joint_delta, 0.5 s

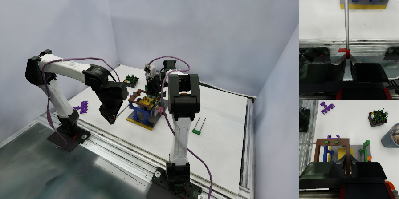R joints 29 107 84 -26 -49 -42, 347 15 153, 1 87 -50, 100 -1 -1, 11. L joints -74 82 70 -73 -15 -73, 82 70 138, 26 -1 -97, 0 -100 1, 13. Camera -290 -340 692, 68 37 -63, 47 -88 -1

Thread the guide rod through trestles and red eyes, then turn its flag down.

R500500500500500499489 L514503505503502526487
